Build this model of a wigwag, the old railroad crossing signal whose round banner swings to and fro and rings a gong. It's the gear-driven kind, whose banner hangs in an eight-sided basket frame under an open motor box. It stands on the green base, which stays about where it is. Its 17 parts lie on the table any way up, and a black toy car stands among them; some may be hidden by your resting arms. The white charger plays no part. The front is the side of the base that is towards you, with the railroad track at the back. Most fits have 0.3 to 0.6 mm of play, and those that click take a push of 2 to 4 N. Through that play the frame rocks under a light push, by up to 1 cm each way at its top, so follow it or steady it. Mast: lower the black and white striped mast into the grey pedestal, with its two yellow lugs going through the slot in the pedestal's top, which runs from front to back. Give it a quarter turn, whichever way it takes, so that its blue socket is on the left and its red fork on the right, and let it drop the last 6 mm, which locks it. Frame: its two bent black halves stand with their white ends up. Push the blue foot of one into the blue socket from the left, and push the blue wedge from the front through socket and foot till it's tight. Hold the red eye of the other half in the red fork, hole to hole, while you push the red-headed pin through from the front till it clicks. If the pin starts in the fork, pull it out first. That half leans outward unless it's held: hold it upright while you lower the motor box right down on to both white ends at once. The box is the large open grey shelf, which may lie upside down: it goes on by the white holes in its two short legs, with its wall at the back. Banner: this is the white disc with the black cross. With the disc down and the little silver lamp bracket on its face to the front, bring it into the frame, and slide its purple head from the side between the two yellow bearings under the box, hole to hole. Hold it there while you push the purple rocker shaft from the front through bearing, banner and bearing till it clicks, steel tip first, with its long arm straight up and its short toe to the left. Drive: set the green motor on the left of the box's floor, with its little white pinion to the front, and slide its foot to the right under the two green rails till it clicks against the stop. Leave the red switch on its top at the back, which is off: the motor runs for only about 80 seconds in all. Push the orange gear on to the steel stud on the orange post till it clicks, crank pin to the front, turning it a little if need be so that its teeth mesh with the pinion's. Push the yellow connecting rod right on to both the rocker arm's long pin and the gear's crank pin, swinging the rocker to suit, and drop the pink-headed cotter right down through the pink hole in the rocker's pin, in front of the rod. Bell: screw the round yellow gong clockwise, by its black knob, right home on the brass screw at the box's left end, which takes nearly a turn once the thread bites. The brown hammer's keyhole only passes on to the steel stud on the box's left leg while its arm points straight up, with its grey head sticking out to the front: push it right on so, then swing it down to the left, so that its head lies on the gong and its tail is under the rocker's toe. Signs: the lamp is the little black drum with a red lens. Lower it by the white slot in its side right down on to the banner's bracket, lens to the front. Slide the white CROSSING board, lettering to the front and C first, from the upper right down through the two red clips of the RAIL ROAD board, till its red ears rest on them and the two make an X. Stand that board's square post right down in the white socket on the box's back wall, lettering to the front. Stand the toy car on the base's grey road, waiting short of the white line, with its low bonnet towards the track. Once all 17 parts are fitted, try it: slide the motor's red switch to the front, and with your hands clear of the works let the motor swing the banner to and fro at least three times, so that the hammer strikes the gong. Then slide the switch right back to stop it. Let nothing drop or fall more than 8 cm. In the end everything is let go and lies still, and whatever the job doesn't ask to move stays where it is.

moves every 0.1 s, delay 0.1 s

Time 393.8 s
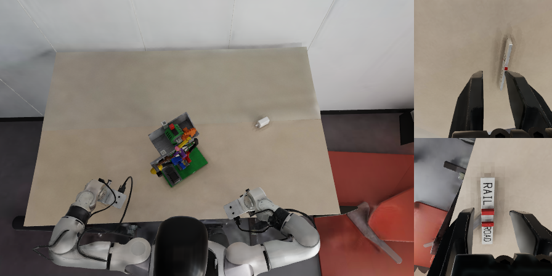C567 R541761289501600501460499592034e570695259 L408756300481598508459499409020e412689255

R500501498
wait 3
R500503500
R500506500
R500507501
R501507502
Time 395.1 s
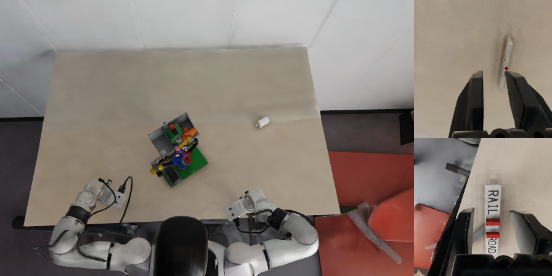C567 R541766288501600500460500592034e570697260 L408756300481598508459499409020e412689255

R500506502
R501506502
R501507501
R500506501
R500504501
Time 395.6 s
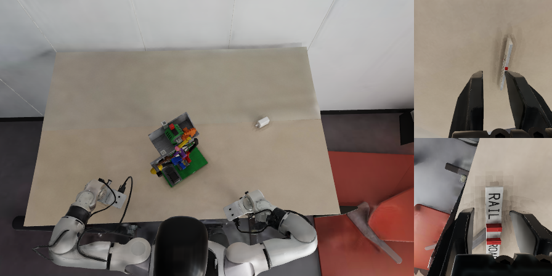C567 R541769288501600500461500592034e570699261 L408756300481598508459499409020e412689255

R500503502
R500502502
hold
hold
hold
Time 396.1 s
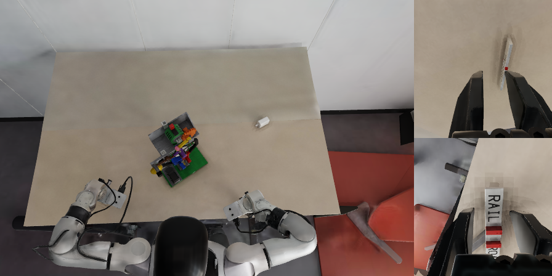C567 R541769288501600500461500592034e569699261 L408756300481598508459499409020e412689255

R499500501501499500466
R500500500500499500466
R500500500500499500481
R500500500500500500486
R500500500500500500486
